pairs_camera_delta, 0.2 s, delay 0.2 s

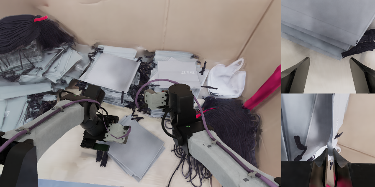R 158 -11 662, 5 -50 87, 2 -87 -50, 9. L -158 169 697, 25 57 78, -23 82 -52, 77. Camera 705, 0 -53 -85

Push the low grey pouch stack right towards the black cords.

R: position x=+0 y=+2 z=-5 rotation rx=-0.1 ry=+0.0 rz=+0.0 grip=+12 | L: position x=+4 y=+0 z=+0 rotation rx=+0.1 ry=-0.1 rz=+0.1 grip=+1
